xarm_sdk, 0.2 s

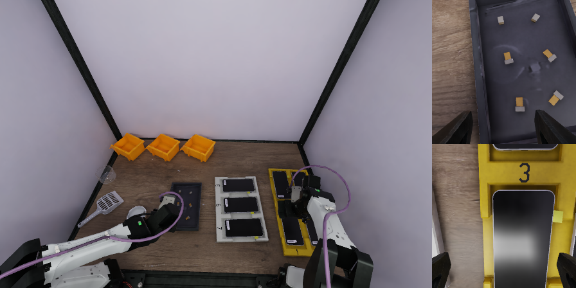R 251 -368 87, 23 3 -97, -2 -100 -4, 88. L 235 145 81, 65 -5 -76, -13 -99 -4, 50. Camera -83 -48 859, 69 0 -73, 2 -100 1
right.set_servo_cartesian([251.4, -368.1, 87.4, -177.9, -13.3, -1.4])
right.set_gripper_position(850)
left.set_servo_cartesian([234.9, 145.2, 81.4, -177.1, -40.3, -9.3])
left.set_gripper_position(486)

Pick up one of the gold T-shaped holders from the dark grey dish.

right.set_servo_cartesian([227.8, -379.4, 86.5, -179.4, -2.8, -1.0])
left.set_servo_cartesian([227.9, 136.4, 80.4, -178.8, -37.5, -7.1])
left.set_gripper_position(423)
